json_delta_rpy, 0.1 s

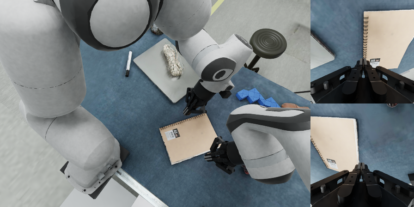R 207 -95 71, -27 43 -86, -58 -79 -21, 1. L 315 62 70, -46 15 -87, -58 -80 18, 1. Camera 0 -6 802, 34 24 -91, 57 -82 -1

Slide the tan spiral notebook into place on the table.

{"right": {"grip": 0.00}, "left": {"position": {"x": 0.0, "y": 0.2, "z": 0.4}, "grip": 0.00}}
